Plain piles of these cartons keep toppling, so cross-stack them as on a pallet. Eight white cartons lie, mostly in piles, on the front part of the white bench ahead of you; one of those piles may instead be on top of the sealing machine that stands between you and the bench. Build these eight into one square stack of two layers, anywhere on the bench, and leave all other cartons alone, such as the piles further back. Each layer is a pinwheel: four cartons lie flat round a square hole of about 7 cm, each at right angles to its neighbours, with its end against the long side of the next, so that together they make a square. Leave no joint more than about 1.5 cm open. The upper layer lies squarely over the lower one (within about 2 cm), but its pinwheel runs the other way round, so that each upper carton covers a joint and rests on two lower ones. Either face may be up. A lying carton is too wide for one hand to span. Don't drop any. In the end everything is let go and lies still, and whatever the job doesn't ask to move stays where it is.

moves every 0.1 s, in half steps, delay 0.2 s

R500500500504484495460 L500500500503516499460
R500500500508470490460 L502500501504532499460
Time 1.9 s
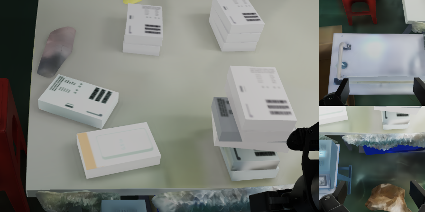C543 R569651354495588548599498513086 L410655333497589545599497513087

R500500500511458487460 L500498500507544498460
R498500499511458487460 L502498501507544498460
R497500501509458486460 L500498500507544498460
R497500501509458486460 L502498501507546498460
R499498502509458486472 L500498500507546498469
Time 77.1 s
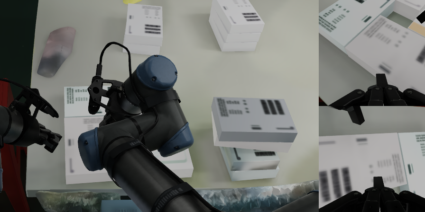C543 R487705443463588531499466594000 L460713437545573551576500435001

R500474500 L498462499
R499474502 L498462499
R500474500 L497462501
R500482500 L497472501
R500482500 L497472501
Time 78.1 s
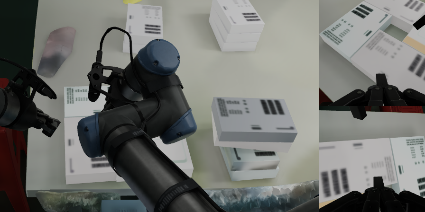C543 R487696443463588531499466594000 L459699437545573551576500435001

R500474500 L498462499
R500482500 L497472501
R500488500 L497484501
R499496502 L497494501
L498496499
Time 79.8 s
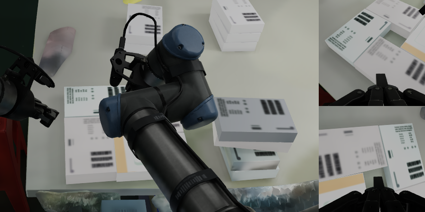C543 R508690451463588529510472596000 L459692437545573552576500435001

R718490537484528516500
R755484522485532520500
R729484522488530517500
R719484501490528518500
R729482486489530520500
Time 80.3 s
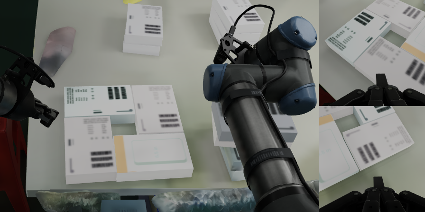C543 R566687460458586529537487592000 L459692437545573552576500435001

R706484486492526518500
R667486477495522515500
R640488474495520513500
R645486472495520513500
R562494485498508506500
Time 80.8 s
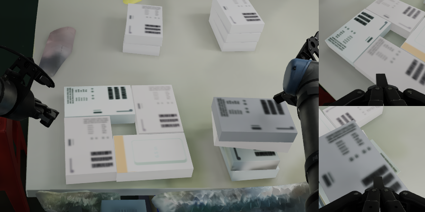C543 R607683456453582533554498584000 L459692437545573552576500435001

R514502496
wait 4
L518496508
L565490531497502501500
L639482558
L713478575495506502500
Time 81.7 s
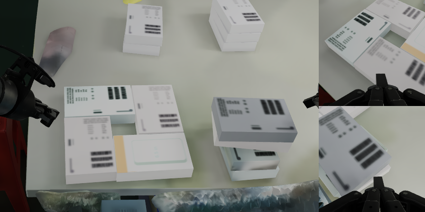C543 R615682455452581534557500582000 L462691438545573552576500435001

L769474571497508501500
L804470556499508502500
L702484527
L702484508500504500500
L706488492499504497500
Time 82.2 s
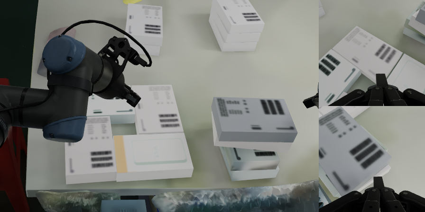C543 R615682455452581534557500582000 L517684452546574549572501431001

L751482483501506496500
L661494481
L573500489
L520504498
L503506499
